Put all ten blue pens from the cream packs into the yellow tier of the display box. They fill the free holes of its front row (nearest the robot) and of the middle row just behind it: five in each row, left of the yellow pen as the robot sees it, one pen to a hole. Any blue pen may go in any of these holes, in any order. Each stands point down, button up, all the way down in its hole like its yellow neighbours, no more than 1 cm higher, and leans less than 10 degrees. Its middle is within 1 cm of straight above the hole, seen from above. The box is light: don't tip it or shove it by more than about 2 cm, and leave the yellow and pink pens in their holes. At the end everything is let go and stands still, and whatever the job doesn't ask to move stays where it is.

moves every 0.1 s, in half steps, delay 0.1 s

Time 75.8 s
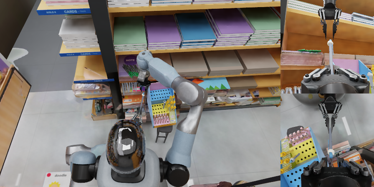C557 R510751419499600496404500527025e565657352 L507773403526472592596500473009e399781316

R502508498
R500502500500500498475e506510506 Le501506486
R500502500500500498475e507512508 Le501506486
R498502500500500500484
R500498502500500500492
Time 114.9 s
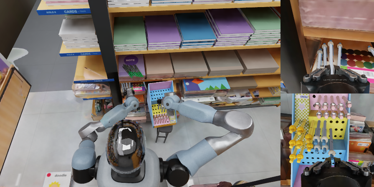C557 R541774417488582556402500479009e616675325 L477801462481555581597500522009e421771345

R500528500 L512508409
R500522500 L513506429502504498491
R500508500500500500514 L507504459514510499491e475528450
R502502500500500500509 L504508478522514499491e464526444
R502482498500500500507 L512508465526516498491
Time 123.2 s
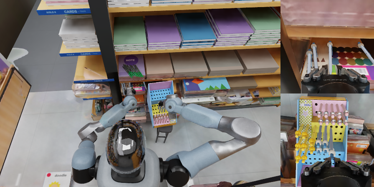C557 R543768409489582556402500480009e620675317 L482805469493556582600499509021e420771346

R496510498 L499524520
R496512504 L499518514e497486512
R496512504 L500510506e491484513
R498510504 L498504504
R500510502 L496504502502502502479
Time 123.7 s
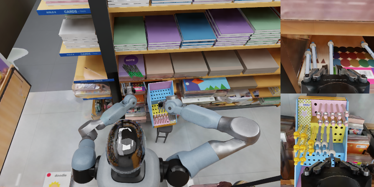C557 R542770409488582556402500479009e620676317 L481809473493556582600500509021e421768349

R500512500 L500504500500502500479
R500510500 L498504500500500500487
R498506500 L500502498500500500491
L503492492500500500491e492490507
L509482483500500500491e490488507
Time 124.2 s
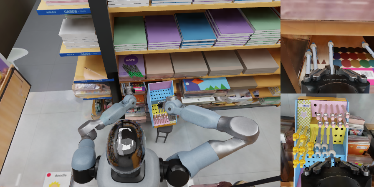C557 R542772409488582556402500480009e620677318 L481809473493556583600500509009e420768349

L511472483
L515468481
L509480487
L504492496
hold
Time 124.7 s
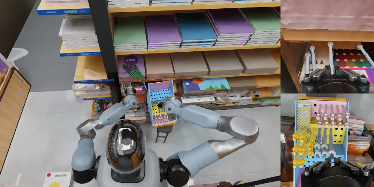C557 R542772409488582556402500479009e620676319 L483804469493556583600500508009e419766349

hold
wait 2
R500506500 L501500486
R500510500 L502500472
R500522500 L507502431
R500532498 L509506399
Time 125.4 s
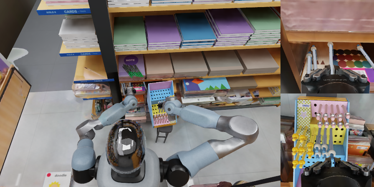C557 R542773410488582557402500479009e620677319 L482802466493555583600500509009e417767348

R500530498 L515504403
R500524498 L515504423
R500510498498500500514 L509504455
R502504498498500500509 L504508478
R502484498500500500507 L510498473510504499491
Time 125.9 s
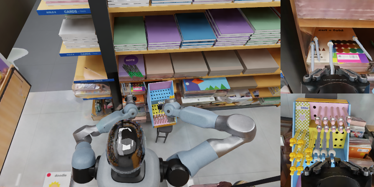C557 R542778409488582556402501479013e619678321 L484801450493555583600500508009e412772341

R502466496 L515490461520508499491
R494454496496504502500 L532486436524514498491
R486454499494506502500 L537476425528514498491e474532440
R467448514484514501500 L543474419530516496491e477534433
R449446522472520500500 L540480417530516494491
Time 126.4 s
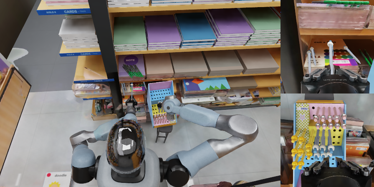C557 R540771408490585551401498483017e616673321 L489792440501535594600498500009e406775333

R436434536470524500508 L535476421530516496491
R437434540468528500508 L539476421530516498491
R435434541466528502506 L539474421530514498491e489520451
R435434543466528502500 L541478421530514496491e492522448
R437438542466528502500 L537480421530514496491
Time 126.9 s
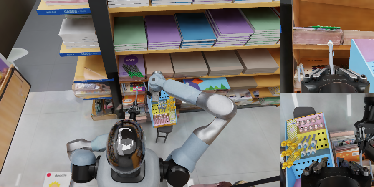C557 R524758411498597522400497507025e591658339 L498781422513504599599497487009e401779322

R435438543468528502500 L535480423530516498491
R446454538474524502500 L531482430528514498491
R456472533480520501500 L532482434528514498491e500514466
R477492522488512503500 L521492454520510499491e502514470
R491502515 L510506473512506499491
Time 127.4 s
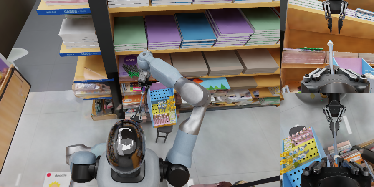C557 R511748417500600497404500526025e568656351 L506772405525475594597499474009e399781316

R500504504 L505506488506502500491
L503512492
L504508494
L502508496
L502508496
L502508496
L502508496
L502506496
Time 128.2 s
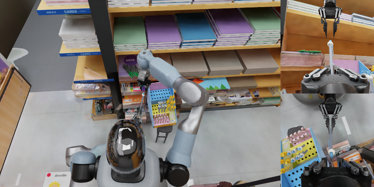C557 R510748419499600497404500528025e567658352 L507772403526471592596500472009e400781314

L502504496
L500502498
L500502498
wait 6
R500506500
R500514500500500498500
R502522498500498496500
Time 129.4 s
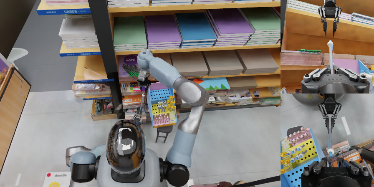C557 R510749418498600497404499528025e567658352 L507773403527472592596500472009e400782314

R500526498
R500520498
R500510500498500498500
R500502500500500498475
R500500502500500498475
